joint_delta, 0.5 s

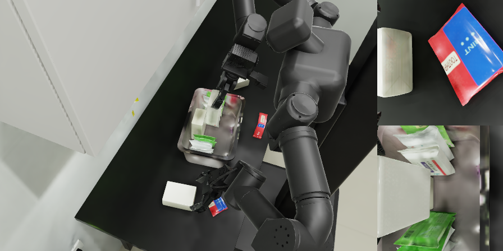R joints 73 -151 -71 -145 17 20 79, 270 10 238, 30 4 -95, -15 99 0, 84. L joints 73 66 20 -142 -100 -10 -48, 229 334 51, 52 10 -85, -18 98 0, 108. Camera 59 803 1167, 23 -55 -80, -92 -39 1

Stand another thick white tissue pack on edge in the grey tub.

R511494522502521510492479 L439524422536493527502499
